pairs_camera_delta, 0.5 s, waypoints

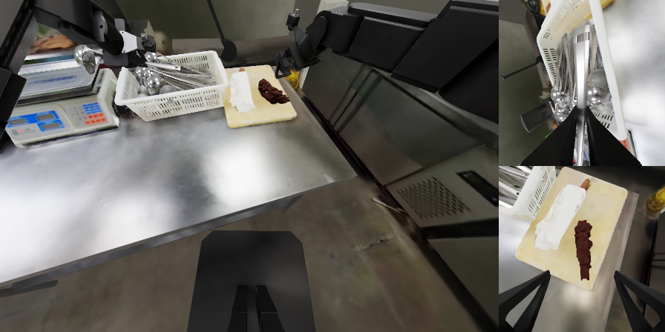R 140 -343 503, -32 1 95, 82 -50 28, 99. L -331 -322 433, 6 -18 98, -6 98 18, 13. Base. Camera 437, 1 -50 -86

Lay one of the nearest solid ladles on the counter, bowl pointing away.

R: position x=+0 y=+0 z=+0 rotation rx=+0.0 ry=+0.0 rz=+0.0 grip=+1 | L: position x=+22 y=+184 z=-24 rotation rx=-2.9 ry=+10.3 rz=+27.7 grip=-13 | base forward=+0 left=+0 turn_left=+0.0
